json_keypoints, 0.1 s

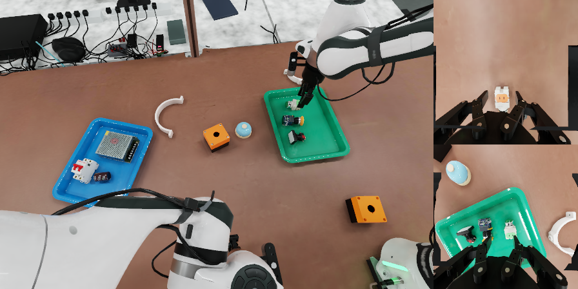R 587 -382 77, -7 1 -100, 93 -37 -7, 58. L 79 -28 32, 2 1 -100, -100 2 -2, 71. Camera 144 10 723, 42 -5 -91, -14 -99 -1
{"right": {"points": [595.4, -382.9, 197.2, 550.5, -367.6, 80.2, 623.2, -396.5, 74.8]}, "left": {"points": [76.8, -28.9, 152.1, 33.7, -27.0, 31.2, 124.5, -28.9, 33.0]}}

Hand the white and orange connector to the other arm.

{"right": {"points": [556.6, -353.9, 232.2, 503.7, -306.6, 127.8, 559.4, -357.1, 106.0]}, "left": {"points": [77.4, -33.0, 133.4, 51.1, -32.5, 13.5, 102.1, -33.0, 13.2]}}
